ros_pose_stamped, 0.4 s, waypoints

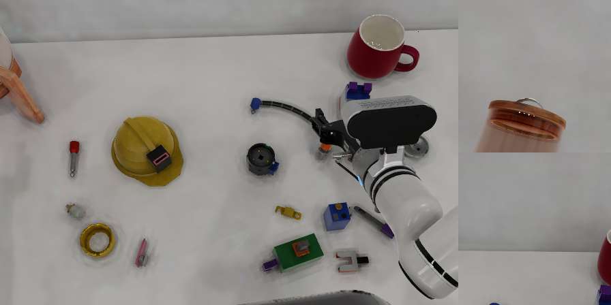R 453 -192 110, 81 2 -59, 0 -100 -3, 54. L 425 325 235, 93 -5 38, -14 -96 23, 62. Camera 98 21 775, 43 -5 -90, -12 -99 0
right_pose: {position: {x: 0.4527, y: -0.1921, z: 0.1099}, orientation: {x: -0.891, y: 0.006, z: -0.454, w: 0.013}}
right_gripper: {position: 0.0536}
left_pose: {position: {x: 0.4249, y: 0.3245, z: 0.2349}, orientation: {x: 0.555, y: 0.056, z: 0.820, w: 0.125}}
left_gripper: {position: 0.0620}

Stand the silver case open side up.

right_pose: {position: {x: 0.4406, y: -0.2067, z: 0.1164}, orientation: {x: -0.887, y: 0.056, z: -0.457, w: -0.026}}
right_gripper: {position: 0.0533}
